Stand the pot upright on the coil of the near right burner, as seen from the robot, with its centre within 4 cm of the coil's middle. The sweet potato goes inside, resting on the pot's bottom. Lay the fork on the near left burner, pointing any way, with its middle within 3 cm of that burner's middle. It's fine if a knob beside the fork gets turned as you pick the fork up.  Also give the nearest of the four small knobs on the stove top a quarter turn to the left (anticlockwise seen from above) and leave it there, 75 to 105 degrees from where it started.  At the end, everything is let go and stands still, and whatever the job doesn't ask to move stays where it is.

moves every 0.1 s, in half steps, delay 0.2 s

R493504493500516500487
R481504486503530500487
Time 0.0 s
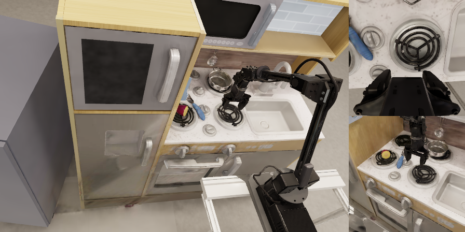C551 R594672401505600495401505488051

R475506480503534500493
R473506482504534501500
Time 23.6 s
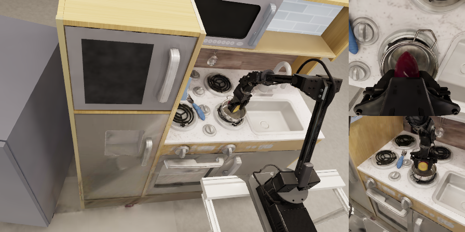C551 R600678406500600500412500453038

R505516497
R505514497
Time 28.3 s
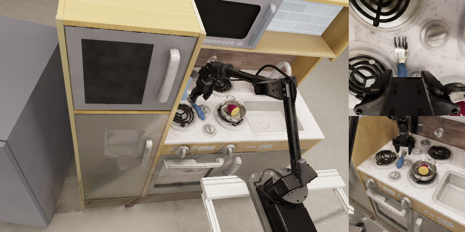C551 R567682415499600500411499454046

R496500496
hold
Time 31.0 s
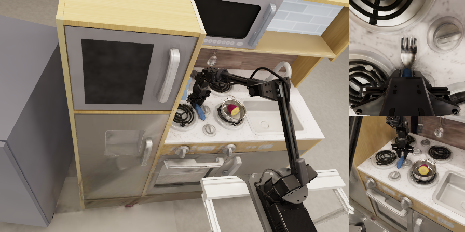C551 R565689414500600499411499453018

R501498501500500500483
R500468500
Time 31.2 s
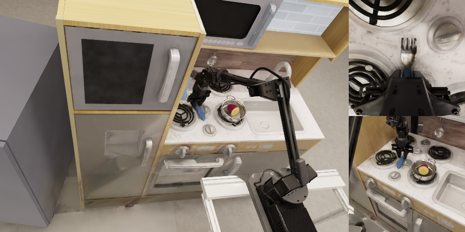C551 R565689414500600499411499453018

R499440499
R487442491
R476450484
R458472466
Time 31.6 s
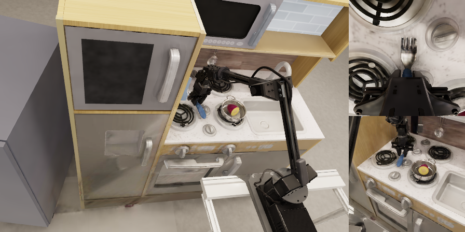C551 R565685414499600499411499454018

R449488455
R452490460
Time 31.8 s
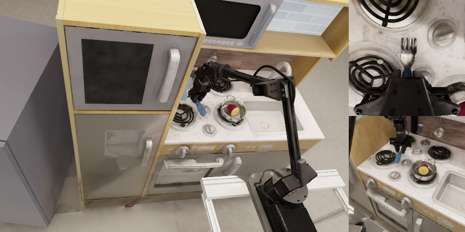C551 R562681412499600500411499455018

R460492467
R466496472
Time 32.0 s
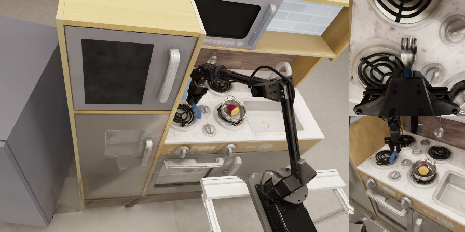C551 R558681408500600499411499455018

R472496475
R476496482
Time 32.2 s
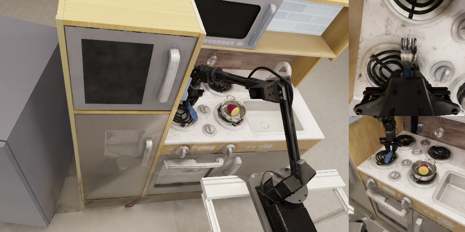C551 R555681405500600498411499454018

R487496488
R491500495
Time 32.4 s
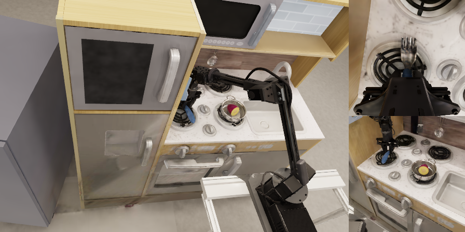C551 R552682403500600498411499454018

R494506497
R496510496
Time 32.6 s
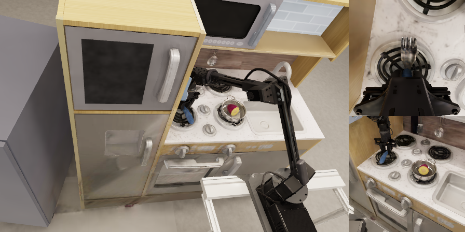C551 R551682402500600498411499454018

R496510496
R496512496
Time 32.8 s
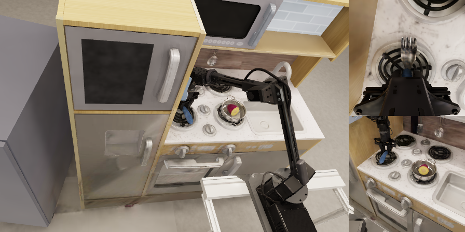C551 R550682402499600499411499454018

R497512497
R497506497
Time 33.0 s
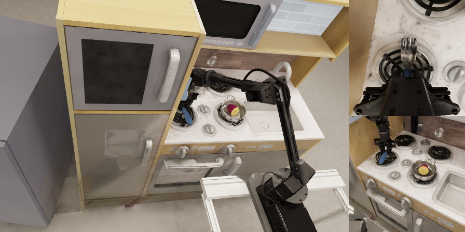C551 R550683402499600499411499454018

hold
hold
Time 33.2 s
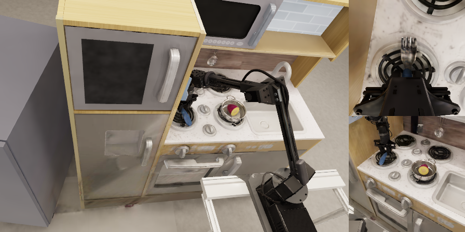C551 R550684402500600499411499454018

hold
R499498499500500500534
R500500500500500500534
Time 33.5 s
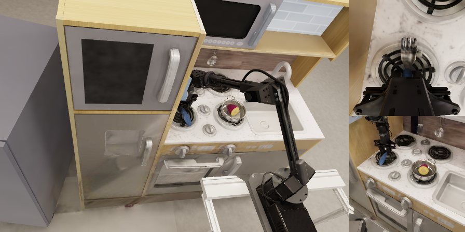C551 R550684402500600499411499454018

R500500500500500500527
R500500500500500500508
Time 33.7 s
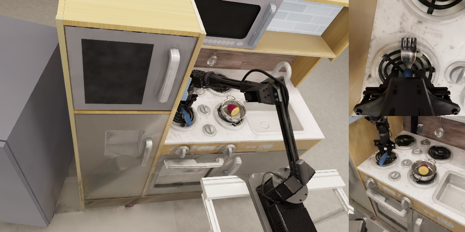C551 R550684402500600499411499454033

hold
hold
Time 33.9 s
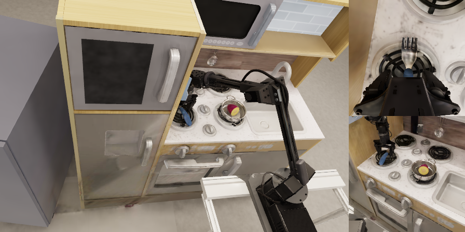C551 R550684402500600499411499454050

hold
R501462499
R501424499
R508390485
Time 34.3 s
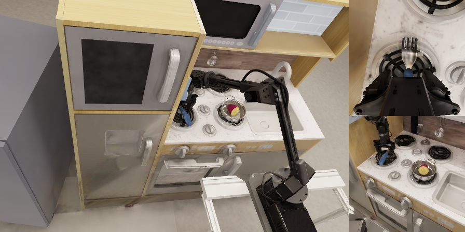C551 R550684402500600499411499454050

R514374472
R510416480
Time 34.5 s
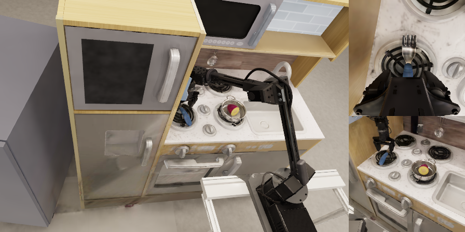C551 R550677401500600498411499454050

R503460494
R503488497
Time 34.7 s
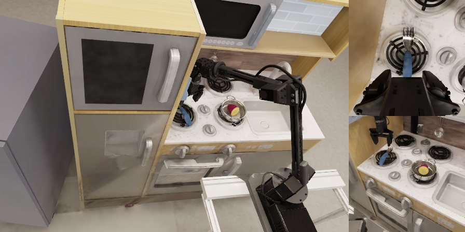C551 R551667399499600499411499454050

R504496496
R504498496
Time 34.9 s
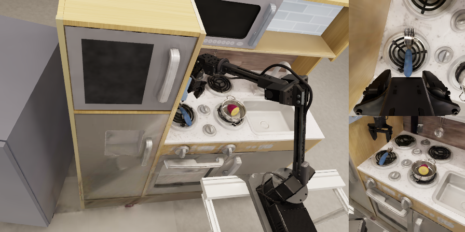C551 R551664399498600501411498454050

R504498496
R503498497
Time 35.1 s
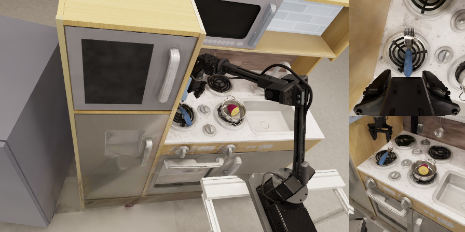C551 R551664399498600501411498454050

hold
hold
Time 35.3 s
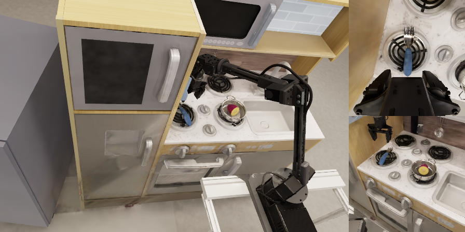C551 R551664398499600500411499454050

hold
hold
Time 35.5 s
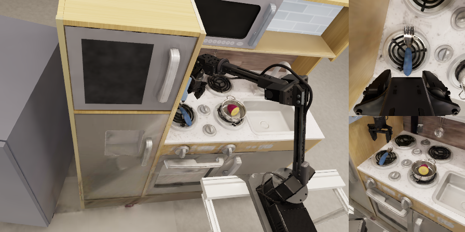C551 R551664398499600500411499454050

hold
hold
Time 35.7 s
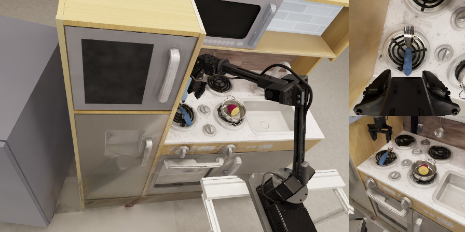C551 R551664398499600499411499454050

hold
hold
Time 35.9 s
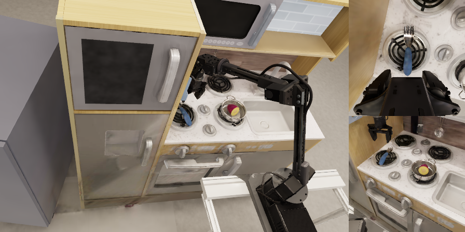C551 R551664398499600499411499454050

hold
hold
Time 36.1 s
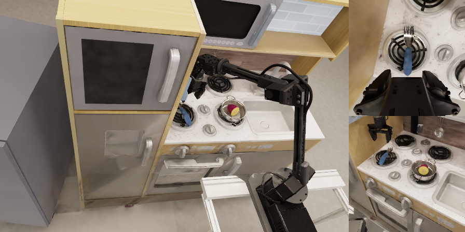C551 R551664398499600499411499454050

hold
hold
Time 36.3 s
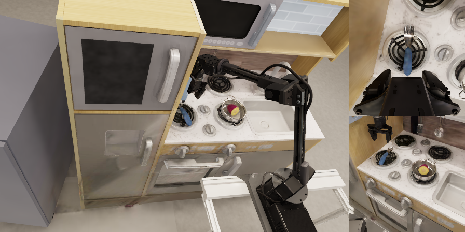C551 R551664398499600499411499454050

hold
hold
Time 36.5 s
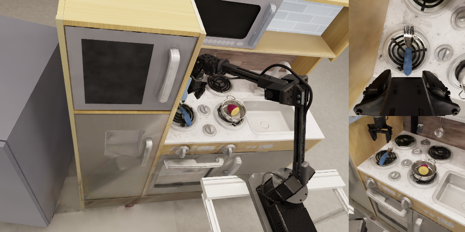C551 R551664398499600499411499454050

done
